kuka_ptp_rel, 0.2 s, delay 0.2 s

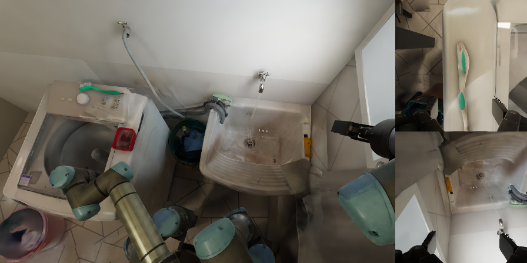R joints 47 -104 51 -58 -71 -39, 387 -264 1038, 46 3 -89, -1 100 3, 87. L joints 147 -118 125 -101 -95 50, 72 523 582, 10 1 -99, -14 99 0, 76. Camera 98 -8 1525, 34 22 -92, 33 -94 -10

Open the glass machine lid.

R: GRIP(87.6)
L: PTP_REL {A1 7.04, A2 6.58, A3 -5.96, A4 -0.60, A5 -2.77, A6 20.70}
L: GRIP(87.6)
